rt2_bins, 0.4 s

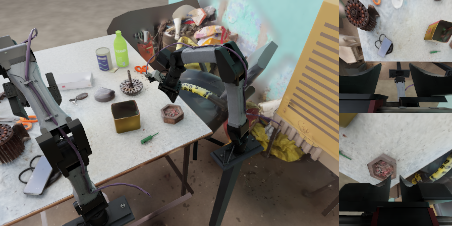R 357 -189 82, 20 21 -96, 74 -67 1, 26. L 273 352 310, 49 1 -87, 1 -100 0, 87. Camera -426 276 829, 64 -36 -68, -49 -87 0

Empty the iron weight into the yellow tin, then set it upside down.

0 128 127 119 129 127 129 182 128 128 128 128 128 128 0
